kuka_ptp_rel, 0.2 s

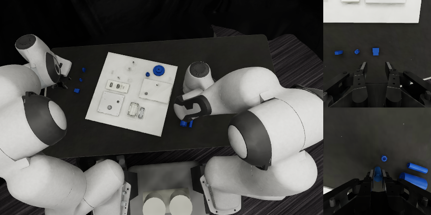R joints -16 4 30 -159 -6 162 66, 367 -147 52, 0 0 -100, -100 1 0, 14. L joints 31 11 -11 -133 4 144 80, 490 424 111, -1 0 -100, -95 31 1, 38. Camera 20 7 1091, 30 -2 -95, -9 -100 -1

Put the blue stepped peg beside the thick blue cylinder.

R: PTP_REL {A1 -0.01, A2 -0.16, A3 0.27, A4 -0.11, A5 0.01, A6 -0.28, A7 0.21}
R: GRIP(0.1)
L: GRIP(38.1)
